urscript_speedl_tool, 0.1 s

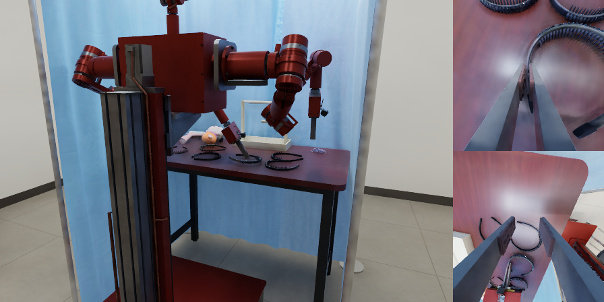R 354 232 1193, 5 99 10, -28 11 -95, 37. L 97 371 1385, 54 84 -9, -17 0 -99, 5. Camera 387, 0 25 97, 100 0 0

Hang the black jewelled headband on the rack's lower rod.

speedl(in_tool([-0.021, -0.242, 0.111, 0.59, 0.15, -0.80]), a=5) # right
rq_move(173) # right
speedl(in_tool([0.061, -0.013, -0.086, 0.02, 0.05, -0.02]), a=5) # left
rq_move(255) # left
